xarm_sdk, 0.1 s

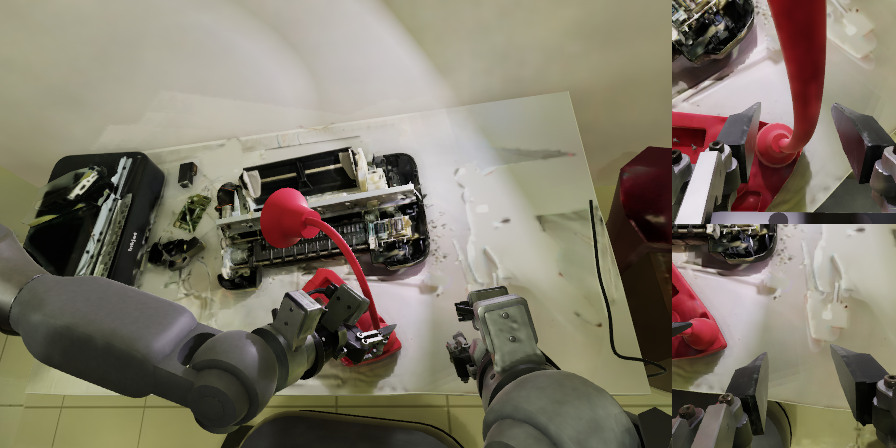R 268 -251 219, 42 14 -90, 32 -95 0, 44. L 293 -107 148, 43 -40 -81, -57 -81 9, 49. Camera 146 -221 857, 39 26 -89, 11 -97 -23
right.set_servo_cartesian([268.0, -251.1, 219.0, 179.7, -26.2, 19.0])
right.set_gripper_position(426)
left.set_servo_cartesian([292.7, -107.2, 147.6, 173.4, -35.2, -31.5])
left.set_gripper_position(470)

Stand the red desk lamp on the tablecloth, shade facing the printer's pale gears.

right.set_servo_cartesian([268.0, -251.3, 218.9, 179.8, -26.2, 19.0])
right.set_gripper_position(434)
left.set_servo_cartesian([292.8, -107.9, 146.5, 173.0, -35.5, -31.2])
left.set_gripper_position(51)
